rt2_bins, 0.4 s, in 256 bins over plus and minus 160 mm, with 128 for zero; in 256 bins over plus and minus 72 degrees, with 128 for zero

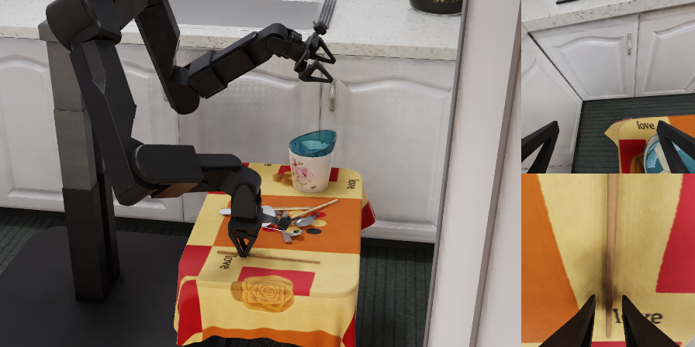R 459 -207 20, -4 -1 -100, -2 -100 1, 26. L 608 277 305, 85 11 -51, 2 -98 -18, 99. Base. Camera 754 -1801 1052, -14 88 -46, 99 16 0

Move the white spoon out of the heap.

0 122 138 142 132 130 128 183 128 128 128 128 128 128 2 128 128 128
